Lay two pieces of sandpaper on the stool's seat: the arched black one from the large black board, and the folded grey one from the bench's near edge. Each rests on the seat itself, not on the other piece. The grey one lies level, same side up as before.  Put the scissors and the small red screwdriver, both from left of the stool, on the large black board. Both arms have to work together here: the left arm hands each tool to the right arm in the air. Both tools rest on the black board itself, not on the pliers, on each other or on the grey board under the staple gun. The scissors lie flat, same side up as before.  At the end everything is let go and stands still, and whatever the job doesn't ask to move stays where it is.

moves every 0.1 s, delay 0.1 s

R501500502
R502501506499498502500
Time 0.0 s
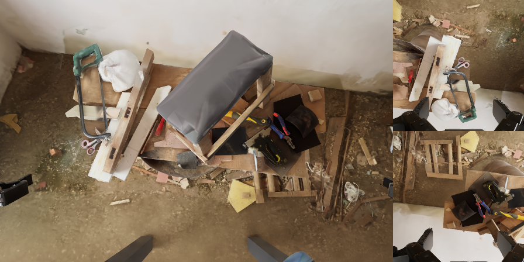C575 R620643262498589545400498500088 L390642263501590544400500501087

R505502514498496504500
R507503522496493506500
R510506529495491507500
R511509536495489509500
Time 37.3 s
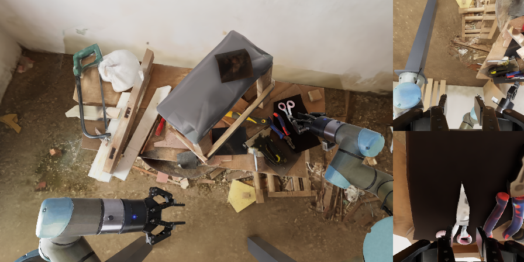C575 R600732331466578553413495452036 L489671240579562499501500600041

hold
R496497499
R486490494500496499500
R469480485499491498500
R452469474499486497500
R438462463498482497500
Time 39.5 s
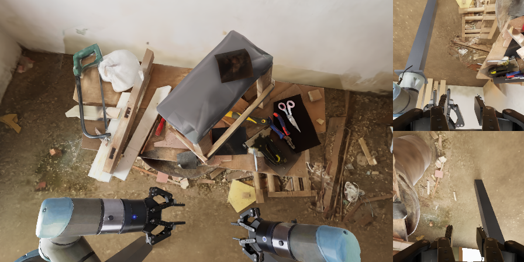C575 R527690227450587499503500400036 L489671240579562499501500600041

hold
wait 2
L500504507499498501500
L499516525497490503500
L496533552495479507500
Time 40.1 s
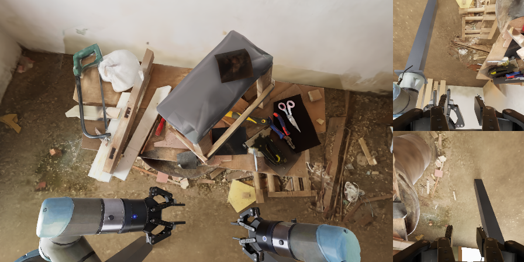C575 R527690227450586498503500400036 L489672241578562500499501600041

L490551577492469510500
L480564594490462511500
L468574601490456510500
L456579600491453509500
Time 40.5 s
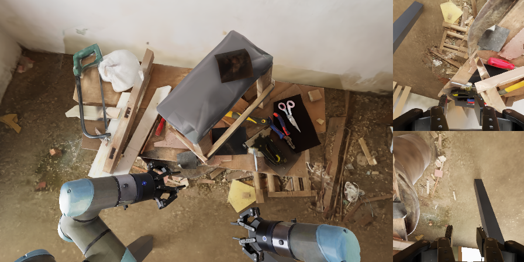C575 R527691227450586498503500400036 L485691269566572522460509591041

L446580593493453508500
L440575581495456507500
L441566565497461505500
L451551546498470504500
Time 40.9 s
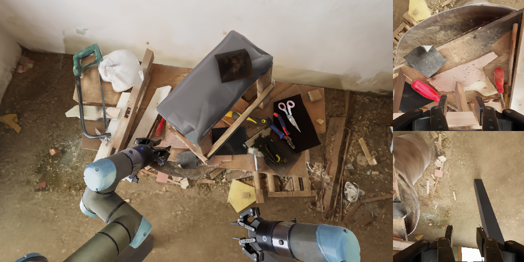C575 R527691227450586498503500400036 L465719301538581546416509554041

L467533528499481502500
L485514512500492501500
L495503504
hold
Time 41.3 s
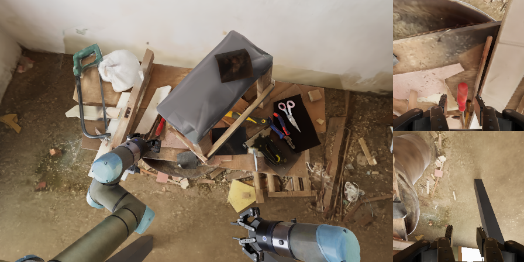C575 R527691227450586498503500400036 L455730310525582552406507534041

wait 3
L501502502
L501504504500499501500
L502508507501499502500
L503509508501499503500
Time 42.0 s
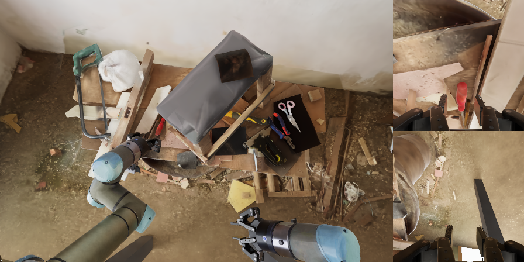C575 R527691227450586498503500400036 L454731311524582552406506533041

L504511509501500503493
L504511510501500503493
L503512510501500503490
L504511510501499503500
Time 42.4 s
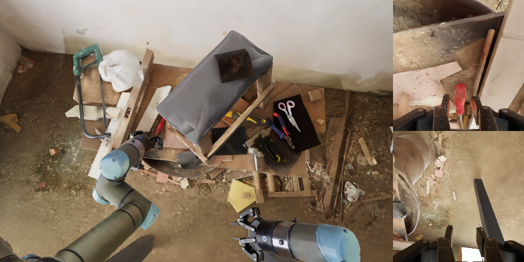C575 R527691227450586498503500400036 L455735315521582553406502533034

L504510508501499503495
L503509507
L502508505
L502507504
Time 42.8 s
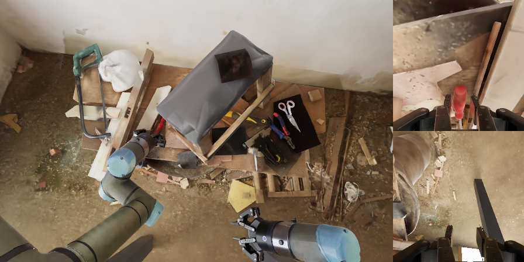C575 R527691227450586498503500400036 L456738317517582554405499532029

L501507503
L501507503
L501507503
L502507503
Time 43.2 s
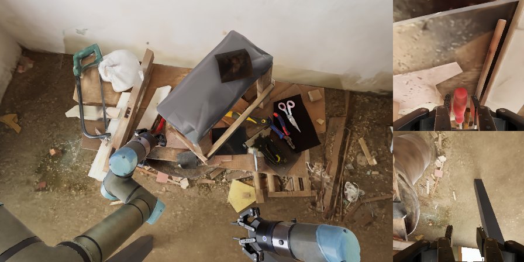C575 R527691227450586498503500400036 L457741318517582554405499532029

L501504502500500501470
L501502501500500501470
L500500500500500500471
L501500500500500500478
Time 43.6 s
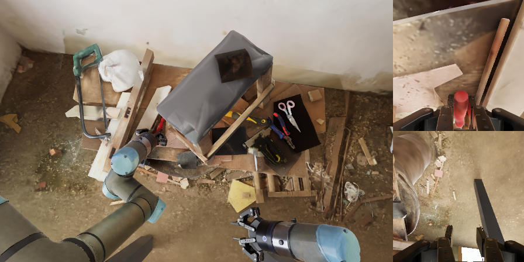C575 R527691227450586498503500400036 L457742319517582554405498532021

L501500500500500500478
L500500500500500500478
hold
hold
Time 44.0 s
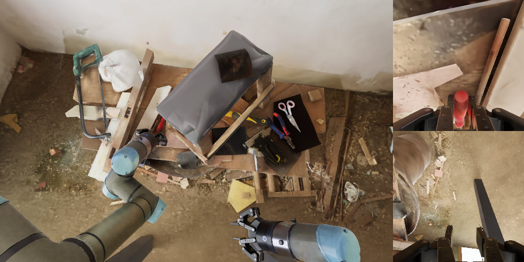C575 R527691227450586498503500400036 L457742319517582554405498532021

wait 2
L499498500
L499495499
L498490497
L498488495
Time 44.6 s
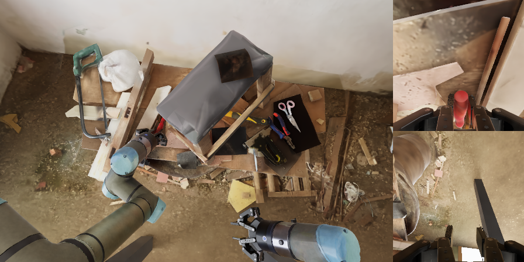C575 R527691227450586498503500400036 L457741319517582554405499532021

L498487493
L498488493
L498490493
L499492495
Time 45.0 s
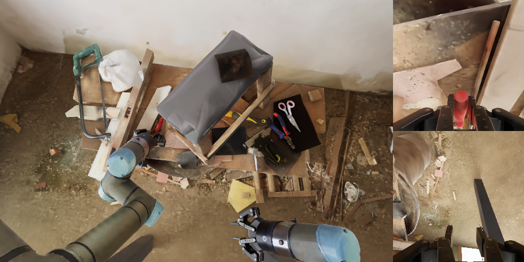C575 R527691227450586498503500400036 L456737317517582554405499532021

L500496497
L500498498
hold
hold
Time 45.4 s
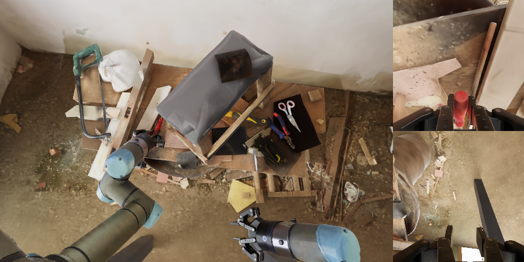C575 R527691227450586498503500400036 L456735316517582554405499532021

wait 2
L498499495500502500490
L492496481499508501490
L484492462498515502490
L477488443497522502490
L473487429497527502490
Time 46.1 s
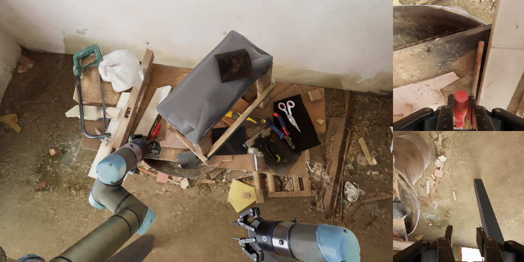C575 R527691227450586498503500400036 L452733307522583551410498543021

L472488420498529500490
L473490418499529500490
L478492424501526498490
L483493438501521498490
